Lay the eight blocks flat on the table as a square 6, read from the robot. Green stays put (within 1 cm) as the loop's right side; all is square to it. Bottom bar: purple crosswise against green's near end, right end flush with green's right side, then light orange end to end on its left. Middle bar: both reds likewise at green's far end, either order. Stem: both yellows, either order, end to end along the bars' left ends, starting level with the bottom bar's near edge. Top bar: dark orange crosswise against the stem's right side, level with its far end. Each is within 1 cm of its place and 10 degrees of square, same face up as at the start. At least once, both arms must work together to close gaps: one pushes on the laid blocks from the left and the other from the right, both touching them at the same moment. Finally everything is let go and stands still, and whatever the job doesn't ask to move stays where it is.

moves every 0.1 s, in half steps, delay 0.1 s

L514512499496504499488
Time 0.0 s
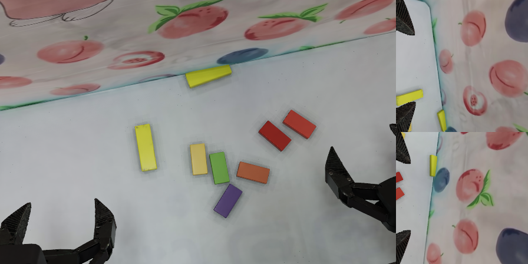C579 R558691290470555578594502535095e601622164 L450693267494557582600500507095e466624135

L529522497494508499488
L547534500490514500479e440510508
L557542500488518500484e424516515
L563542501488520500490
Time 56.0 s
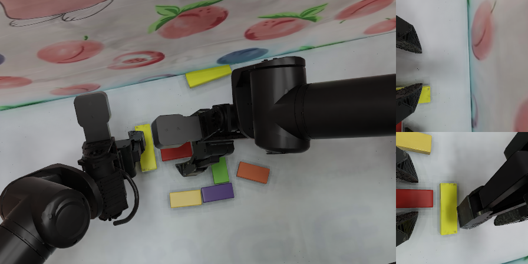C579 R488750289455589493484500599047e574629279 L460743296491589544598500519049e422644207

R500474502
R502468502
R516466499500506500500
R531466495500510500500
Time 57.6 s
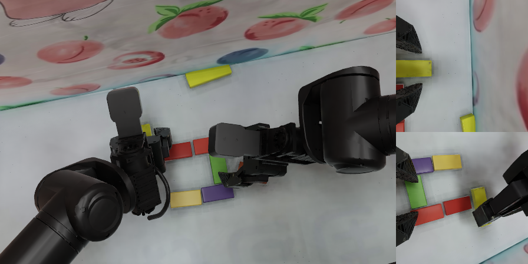C579 R510741284455589504506499600047e600624277 L473743298491589544598500519049e430647210

R511504494500504500500 L497496508
R516506493 L499496508
R516504491498504500500 L499496508
R511502496 L499498506
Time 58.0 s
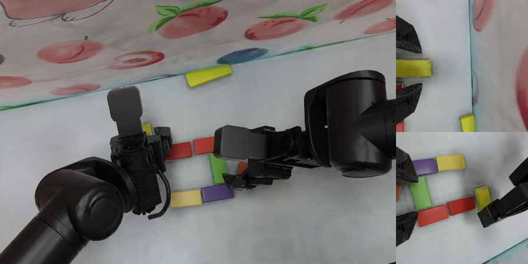C579 R512742283455589505508499600047e602624276 L473743298491589544598500519049e430647210

R505502497
hold
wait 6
L500508500
L500518500
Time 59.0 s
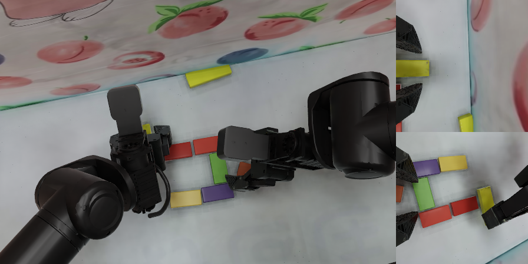C579 R513742283455589505509499600047e603624276 L472743299491589545598500519049e430648211

L500526498
L500528498
L500526498
L498522500
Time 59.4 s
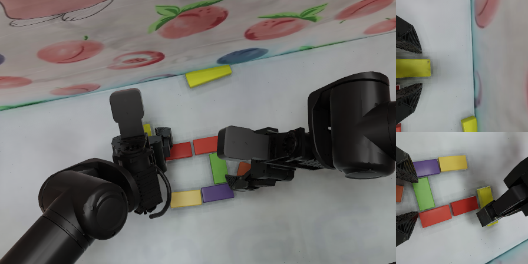C579 R513742283455589505509499600047e603624276 L473748299491589545598500519049e432648211

L498516500
L498510500
L500504500498500500460
L500502500500500500460
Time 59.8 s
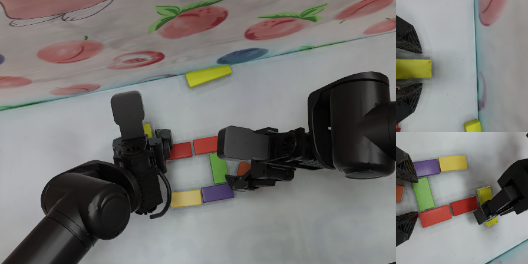C579 R513742283455589505509499600047e603624276 L472751299491589544598500519045e433649212

L500500502500500500460
L500502498500500500471
L500500498500500500471
L500500498500500500471
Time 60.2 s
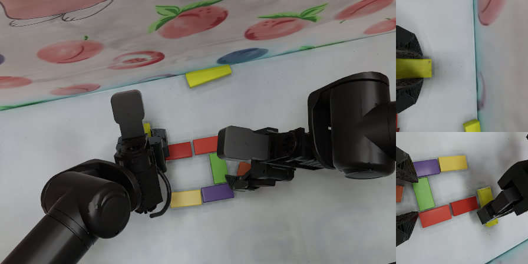C579 R513742283455589505509499600047e603624276 L472751299491589544598500519030e433649212

L500494498
L500488498
L498478498
L494470499
L496468499
